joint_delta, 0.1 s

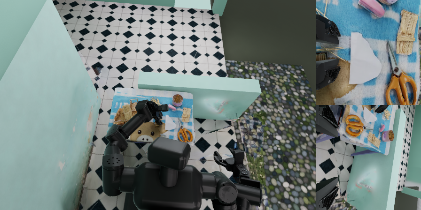R joints 58 -8 -49 -160 -28 46 31, 260 -347 211, 78 18 -60, 24 -97 2, 82. L joints -48 17 -55 -65 -14 32 -67, 520 49 12, 2 -40 -92, -100 -4 0, 33. Camera -98 43 1347, 49 3 -87, 8 -100 1

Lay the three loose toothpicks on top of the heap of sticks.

L495496500510501495499488
